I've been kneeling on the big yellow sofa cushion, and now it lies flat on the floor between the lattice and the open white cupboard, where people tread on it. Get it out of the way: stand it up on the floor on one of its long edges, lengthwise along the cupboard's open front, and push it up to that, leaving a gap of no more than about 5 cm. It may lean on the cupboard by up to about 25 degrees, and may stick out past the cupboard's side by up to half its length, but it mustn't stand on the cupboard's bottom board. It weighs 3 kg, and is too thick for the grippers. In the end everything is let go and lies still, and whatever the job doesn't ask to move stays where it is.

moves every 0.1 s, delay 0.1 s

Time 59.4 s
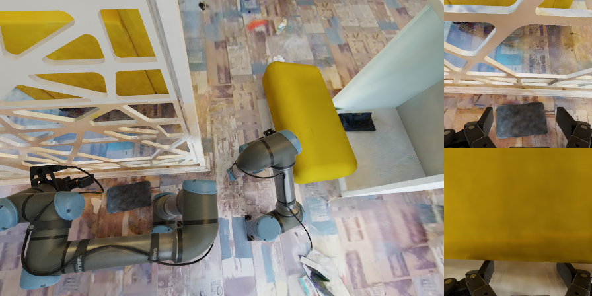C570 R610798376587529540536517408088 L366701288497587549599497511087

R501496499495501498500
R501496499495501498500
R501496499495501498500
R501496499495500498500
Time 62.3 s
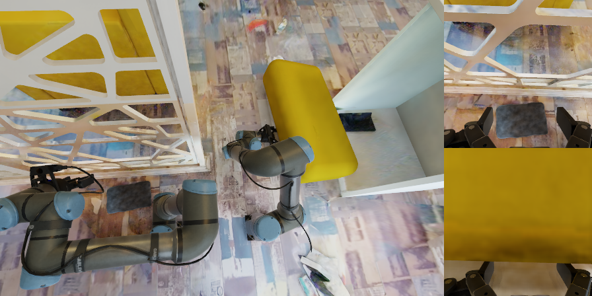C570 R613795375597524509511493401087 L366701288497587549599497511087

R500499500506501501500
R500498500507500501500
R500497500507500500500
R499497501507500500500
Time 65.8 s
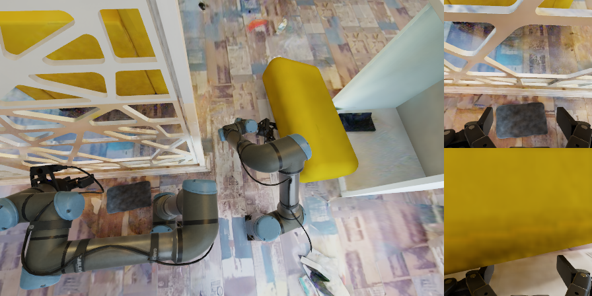C570 R609788374596525485485496401087 L366701288497587549599497511087

R497484505
R498483505501500502500
R499483505
R499483505501500502500
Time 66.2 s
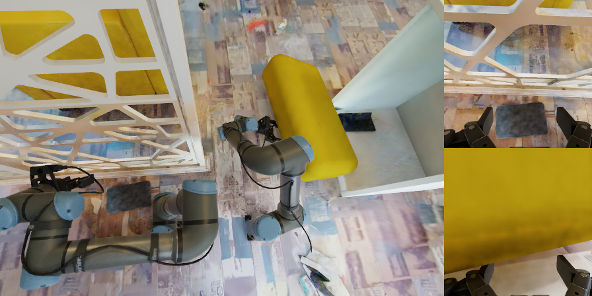C570 R607783376595527485486497401087 L366701288497587549599497511087

R500483505
R501484503502500502500
R501484503
R501483503502501502500
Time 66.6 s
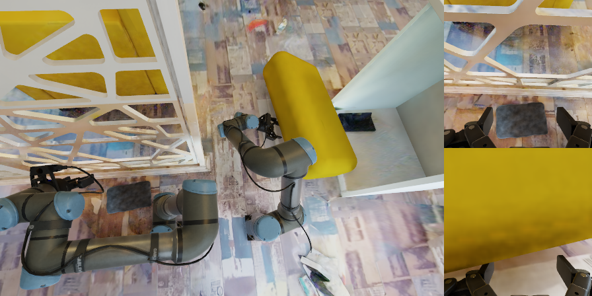C570 R606777377595530486486498401087 L366701288497587549599497511087

R502483503
R502483502502501502500
R502484502
R502484502501501502500
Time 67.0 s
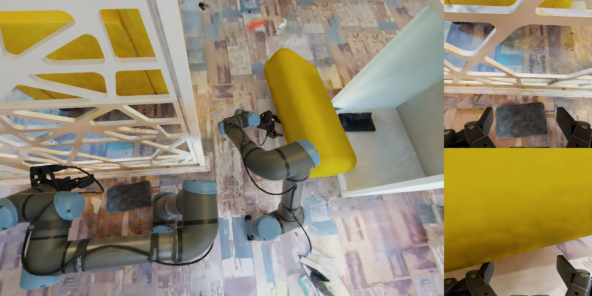C570 R606772378594532486485499401087 L366701288497587549599497511087

R502485503501500502500
R502485503
R502485504501500502500
R503485504501500502500
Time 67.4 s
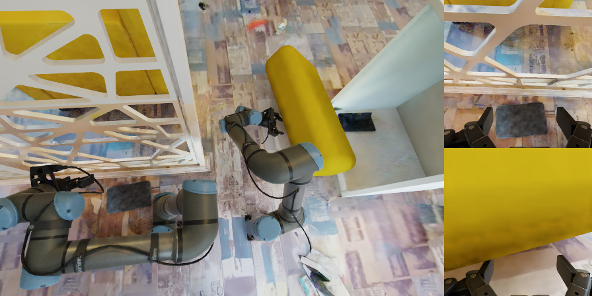C570 R607767380593534486485500401087 L366701288497587549599497511087

R503485505501499503500
R503486505
R503487506500499502500
R503490505
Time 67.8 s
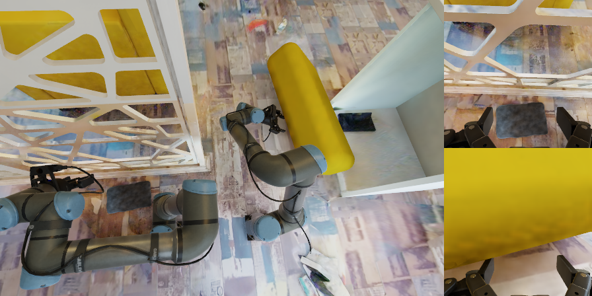C570 R607762382592536487487500401087 L366701288497587549599497511087

R503493503
R502497501
R501498501
hold
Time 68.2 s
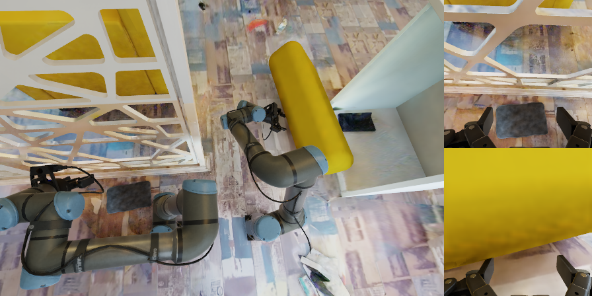C570 R608760382592537488487500401087 L366701288497587549599497511087

hold
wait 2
R502498499500499501500
R502495500
R505490500500499502500
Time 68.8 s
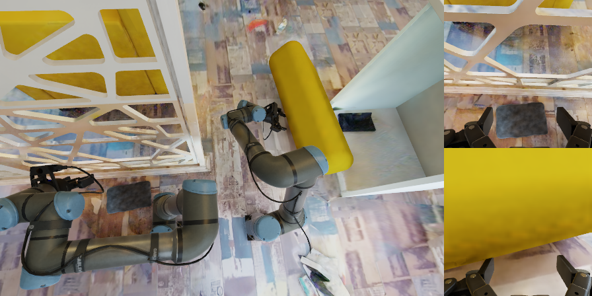C570 R608759383592538489488500401087 L366701288497587549599497511087

R506486501500499502500
R508482501501499503500
R509482501501499503500
R510483501501499503500
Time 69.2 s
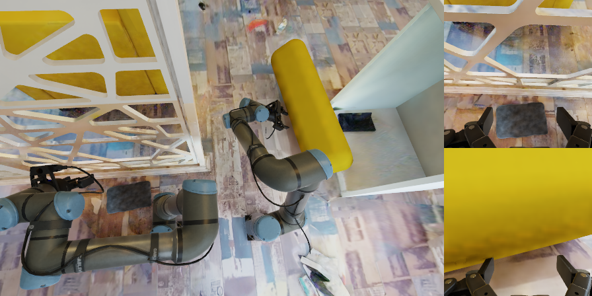C570 R610753383591541490489500401087 L366701288497587549599497511087

R510484502500499504500
R506488510
R502493519
R498497528
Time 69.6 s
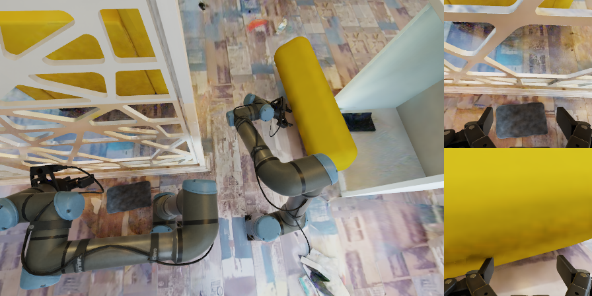C570 R613748386589544491490500401087 L366701288497587549599497511087

R496501530
R496501532
R495502531
R495501532
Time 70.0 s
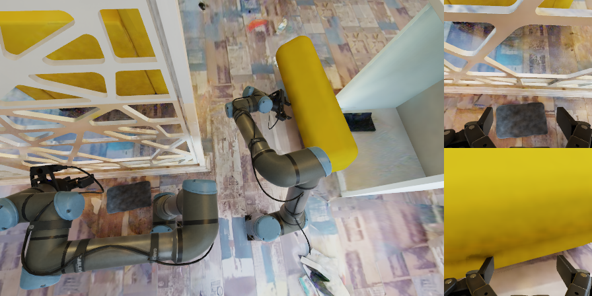C570 R611747398589544491490500401087 L366701288497587549599497511087

R495501531
R495502532
R496502531
R495502532
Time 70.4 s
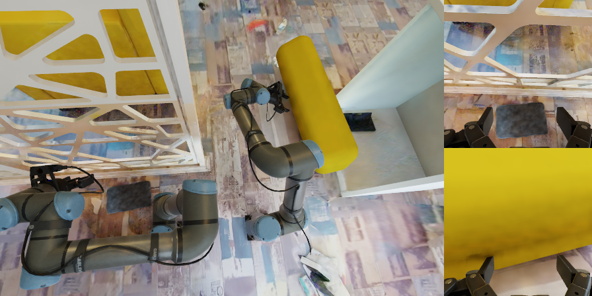C570 R609747410589544491490500401087 L366701288497587549599497511087

R495502532
R498501528500499501500
R501500523
R506497515500498502500
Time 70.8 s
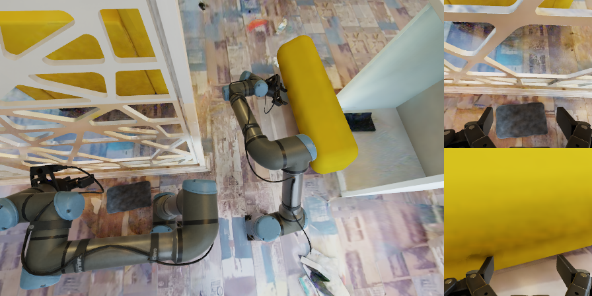C570 R608746420589545492491501400087 L366701288497587549599497511087

R508495511500499503500
R511494507499499504500
R512492506500499504500
R512493506
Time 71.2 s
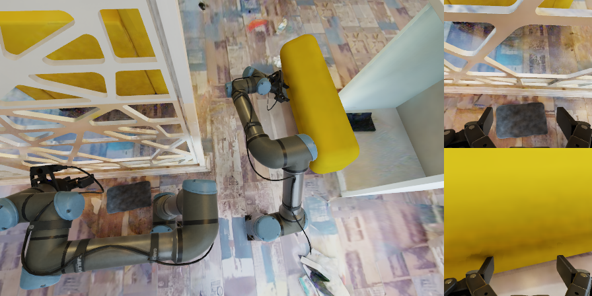C570 R612743424587548493492500400087 L366701288497587549599497511087

R512494506
R512493506500500502500
R512495506
R512497506
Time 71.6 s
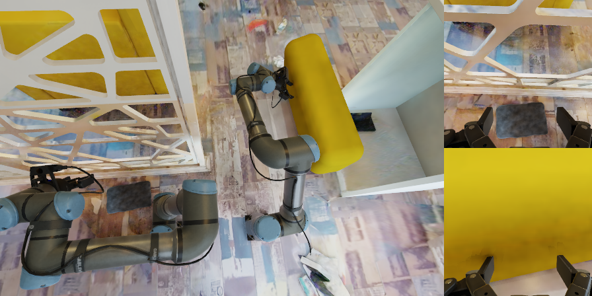C570 R616740426586550494493501400087 L366701288497587549599497511087

R513497506
R513498506499499500500
R513499506
R513499505
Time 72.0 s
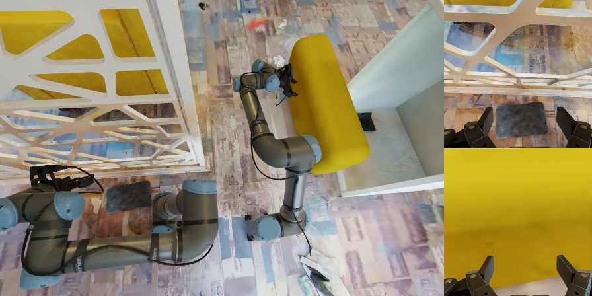C570 R621737428587550495494501400087 L366701288497587549599497511087

R514499504
R513499503
R513500502499499500500
R510501502
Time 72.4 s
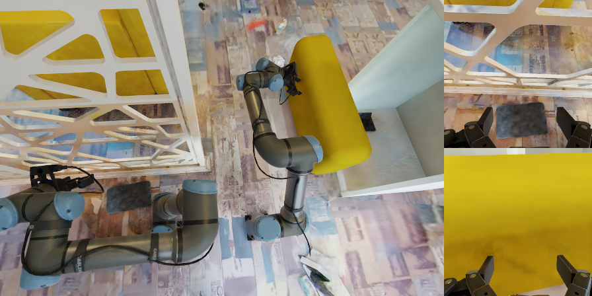C570 R627735429587550495494501400087 L366701288497587549599497511087

R507502501
R503500500
R501502500
R500503500
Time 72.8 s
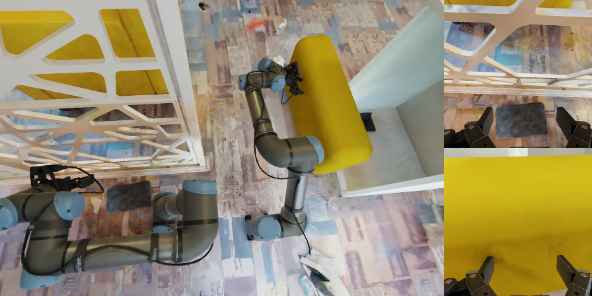C570 R628735429587550496495500400087 L366701288497587549599497511087

R500503500
R499503500
R499503500
R499503500
R499502500
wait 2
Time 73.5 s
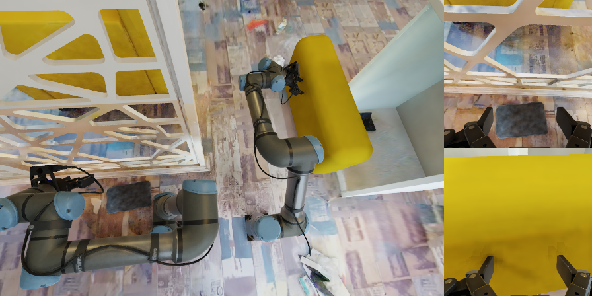C570 R628736429587550495495500400087 L366701288497587549599497511087

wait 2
R496498497
R492496495
R480490487
R472483482
R464480476
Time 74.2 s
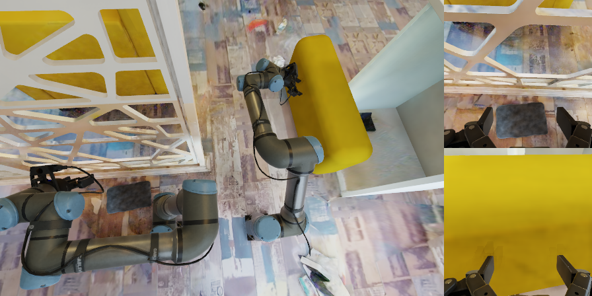C570 R623734426587550495495499400087 L366701288497587549599497511087

R463479476
R466480478
R471482481
R481487486
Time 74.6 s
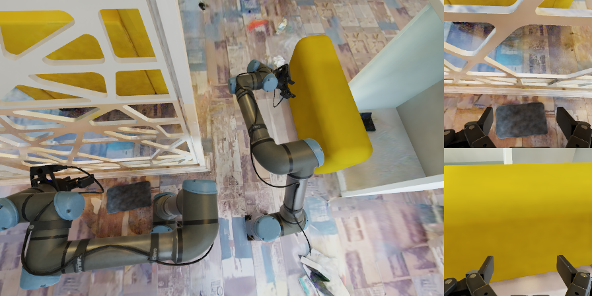C570 R610728418587550495495499400087 L366701288497587549599497511087

R486490490
R494494496
R497495498
R500497500
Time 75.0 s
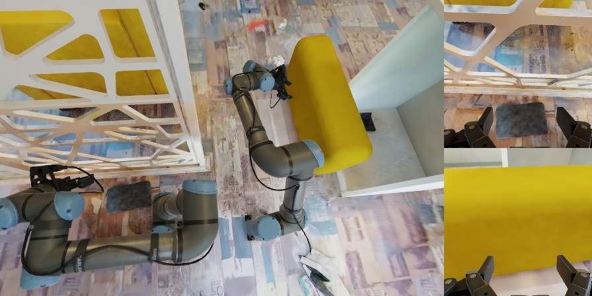C570 R607727415587550495495499400087 L366701288497587549599497511087

R500497500
R501497500
R501497500
R500497500
R500498500
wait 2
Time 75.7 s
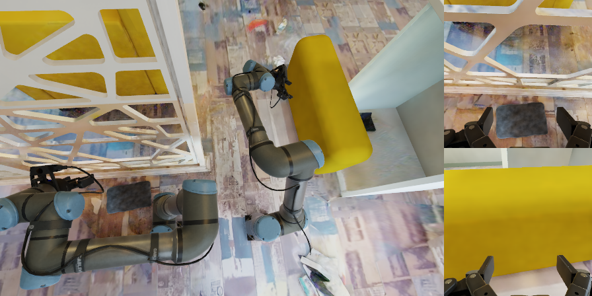C570 R607726415587550495495500400087 L366701288497587549599497511087

hold
hold
hold
hold
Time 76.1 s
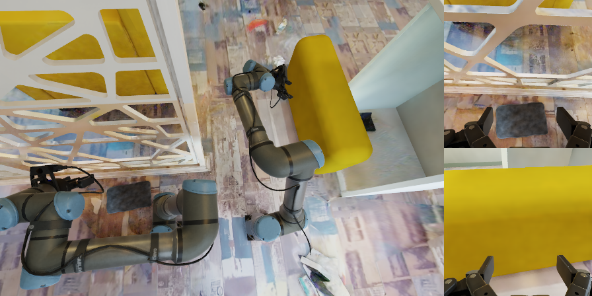C570 R607726415587550495495500400087 L366701288497587549599497511087

hold
hold
hold
hold
